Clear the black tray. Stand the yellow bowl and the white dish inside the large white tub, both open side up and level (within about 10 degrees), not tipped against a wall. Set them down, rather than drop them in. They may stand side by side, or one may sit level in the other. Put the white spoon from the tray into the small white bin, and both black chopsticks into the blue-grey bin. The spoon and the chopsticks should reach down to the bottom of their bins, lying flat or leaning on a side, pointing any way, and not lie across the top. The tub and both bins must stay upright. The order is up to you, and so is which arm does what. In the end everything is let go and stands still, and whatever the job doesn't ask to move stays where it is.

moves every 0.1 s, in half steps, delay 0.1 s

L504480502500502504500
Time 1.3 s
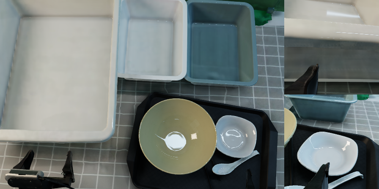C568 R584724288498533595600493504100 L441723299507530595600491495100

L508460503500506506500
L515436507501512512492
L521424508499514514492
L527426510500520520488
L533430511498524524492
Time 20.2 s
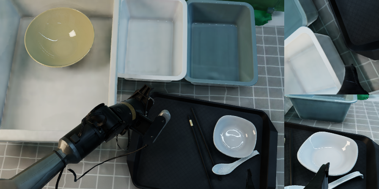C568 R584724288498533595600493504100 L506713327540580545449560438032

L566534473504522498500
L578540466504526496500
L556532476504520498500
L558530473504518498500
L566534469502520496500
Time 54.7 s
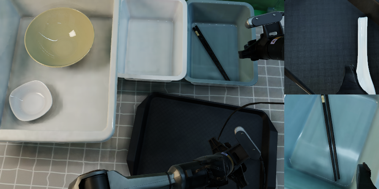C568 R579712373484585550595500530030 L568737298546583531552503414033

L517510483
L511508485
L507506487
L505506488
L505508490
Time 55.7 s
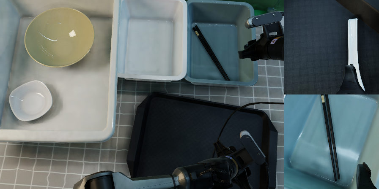C568 R579712373484585550595500530030 L571738296547583529549502413033

hold
L505514508496500504500
L511526513495500508500
L518542521493500513500
L520552527493500515500
L518550525495498510500
L514544521497498508500
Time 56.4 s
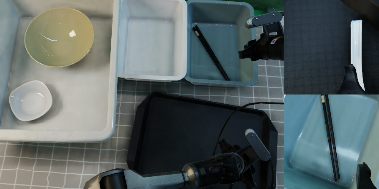C568 R579712373484585550595500530030 L575745298543587525549501413033

L511532517
L509524515
L503514512
L499506510
L499500508502500498466
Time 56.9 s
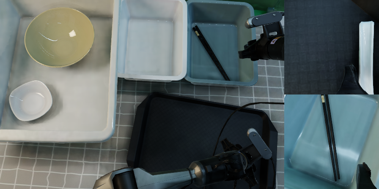C568 R579712373484585550595500530030 L577751299540588524550501413033

L499498508502500498466
L499498508502500498480
L499498508502500500488
L498498506500500500488
L498498504500500500488
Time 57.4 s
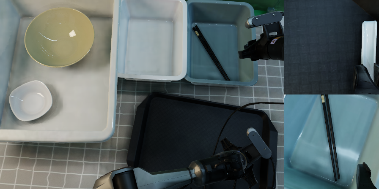C568 R579712373484585550595500530030 L577751300540588524550501413012

L500486502
L500474500
L500448500
L502422498
L502408498
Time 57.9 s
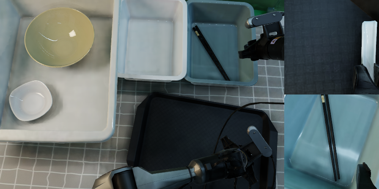C568 R579712373484585550595500530030 L577748301540588525550502413012

L500410496
L498440494
L495468492
L497488492
L500492494
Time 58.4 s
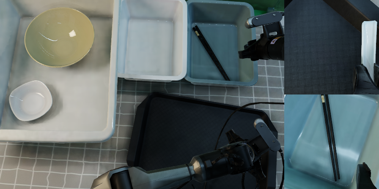C568 R579712373484585550595500530030 L577736302540588525550502413012

L500492494
L500492494
L500496494
L502496494
L502496496
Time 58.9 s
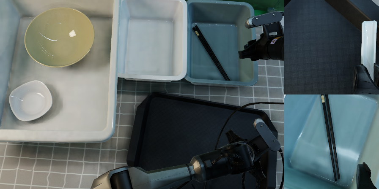C568 R579712373484585550595500530030 L577736301540588525550502414012

L502496496
hold
hold
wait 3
L487490517
L476482532502498500490
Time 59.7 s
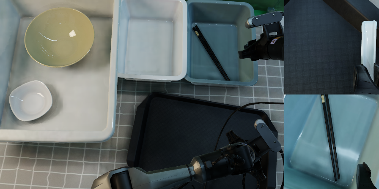C568 R579712373484585550595500530030 L577735301540588525550502413012

L460476551504496500490
L449478568504494500490
L457484562504494500490
L459486563506494498490
L455488566506494498490
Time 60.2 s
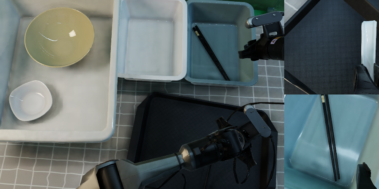C568 R579712373484585550595500530030 L569729310539588527552503415012

L451486570506494500490
L448486576506494500490
L444490579506494500490
L444492579506494498490
L462498555
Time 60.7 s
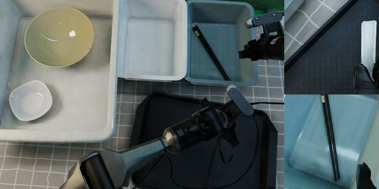C568 R579712373484585550595500530030 L559725323538587532556506417012

L464498553
L458496557504496500490
L449494568504494500490
L460498555504496500490
L460498555504496498490
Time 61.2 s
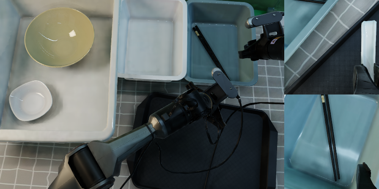C568 R579712373484585550595500530030 L550723334537586535558508419012

L456498560504496498490
L449494568506494498490
L462496553504496498490
L460496555504496500490
L456496560504496500490
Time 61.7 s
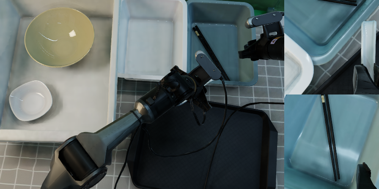C568 R579712373484585550595500530030 L541722346536585538560509421012

L449492570506494498490
L462496553504496498490
L460498559504494498490
L459498565506494498490
L454500574506494498490
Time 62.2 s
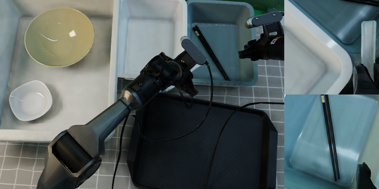C568 R579712373484585550595500530030 L533720356536584540563510423012

L452512580506494500490
L450520584506494500490
L454524582504494500490
L460532581504494500490
L464538581504494500490
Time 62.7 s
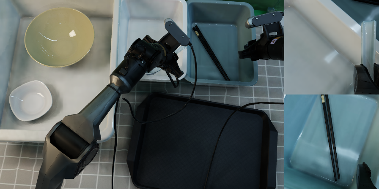C568 R579712373484585550595500530030 L523721371534582545566513426012

L466544577504494500490
L469556573504494500490
L471562570
L477560566504496498490
L482564558
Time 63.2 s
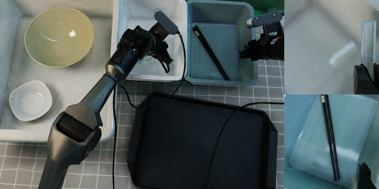C568 R579712373484585550595500530030 L517730385533582547568514428012

L488562549
L491558541504500498490
L492542529
L494536525
L496532520
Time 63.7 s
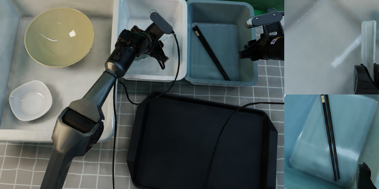C568 R579712373484585550595500530030 L515740392533581548568515428012

L496534520
L495532518
L495528516
L495520514
L495520514
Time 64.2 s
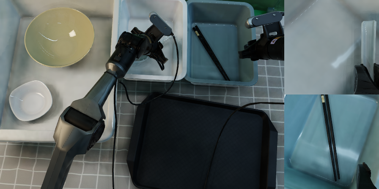C568 R579712373484585550595500530030 L515745393533581548568515428012

L495522512
L495524512
L495520510
L493520509
L492520507
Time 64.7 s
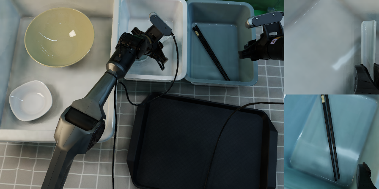C568 R579712373484585550595500530030 L515746394534580549568515428012

L492520507
L492518507
L492516507
L494514504
L496510502
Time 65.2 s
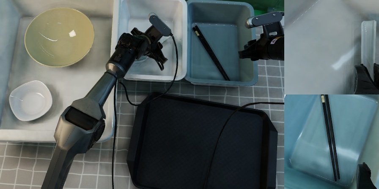C568 R579712373484585550595500530030 L514748395534580549568515428012

L498506500
hold
hold
hold
hold
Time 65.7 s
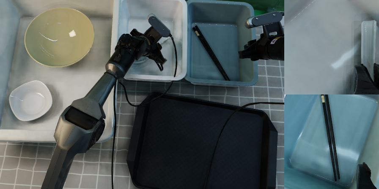C568 R579712373484585550595500530030 L514749395534581549568515429012

L500498500502500500516
L500496500502500500516
L500496502502500500513
L500490502
L500490502
L500492502
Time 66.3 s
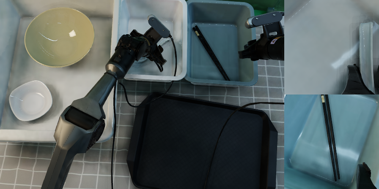C568 R579712373484585550595500530030 L514750395533581549568515429026

L500494502
L500484496
L499472490
L498452480
L496442470
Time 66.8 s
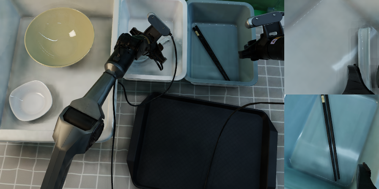C568 R579712373484585550595500530030 L514745395534579550569516429026

L495430458
L494420446
L493414438494500502500
L491410433494500502500
L491418433494500502500
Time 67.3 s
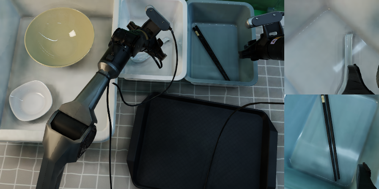C568 R579712373484585550595500530030 L512727388535578552569516429026

L491426436494500502500
L492444444494500502500
L492456452494500504500
L493482466494500504500
L496502478492500505500
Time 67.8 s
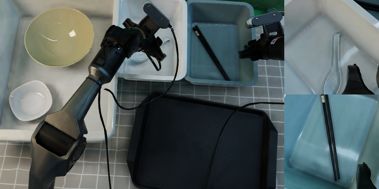C568 R579712373484585550595500530030 L511710378536578552569516429026

L499514488492500503500
L499516490492500503500
L499514492494500502500
L502514494
L502512494
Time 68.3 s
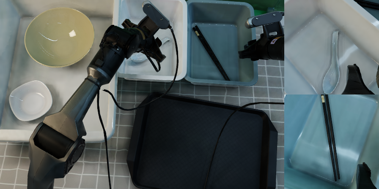C568 R579712373484585550595500530030 L510709377535579551568516429026

L502510496
L502508498
L502508500
L502506500
hold
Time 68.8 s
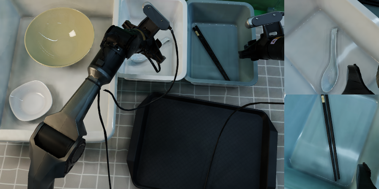C568 R579712373484585550595500530030 L510710376534580550568515429026

hold
hold
hold
hold
hold
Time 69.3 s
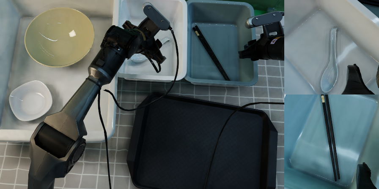C568 R579712373484585550595500530030 L511710376534580549568515429026

hold
hold
hold
hold
hold
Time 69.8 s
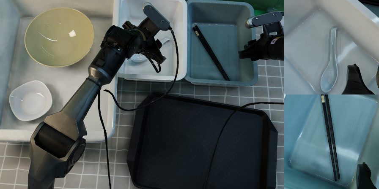C568 R579712373484585550595500530030 L511710376534580549568515429026

hold
hold
hold
hold
hold
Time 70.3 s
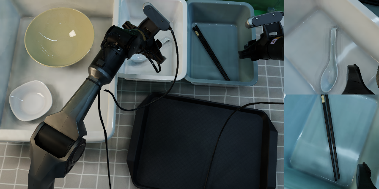C568 R579712373484585550595500530030 L511710376534580549568515429026

done
